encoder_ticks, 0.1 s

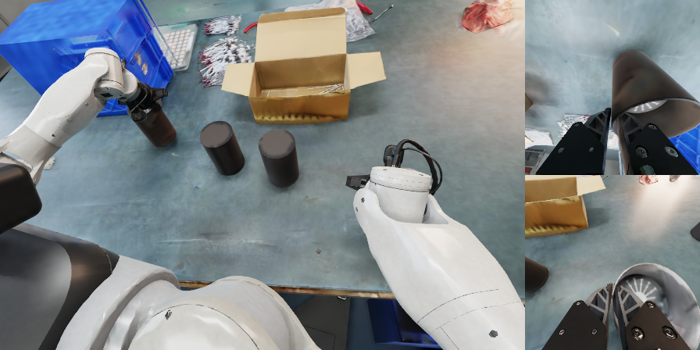R joints -157 -17 137 -129 98 30 -36, 368 -374 148, 62 -6 -78, -9 -100 0, 5. L joints 36 -45 -39 -81 60 -45 -69, 577 305 148, 44 14 -89, -29 96 1, 6. Camera 26 -281 730, 48 26 -84, 22 -96 -18
258,1853,3603,585,3162,2393,1637,5,2453,1539,1606,1126,2733,1539,1258,6

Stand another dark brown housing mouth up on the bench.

260,1854,3604,584,3161,2392,1637,0,2450,1540,1604,1126,2733,1539,1259,0
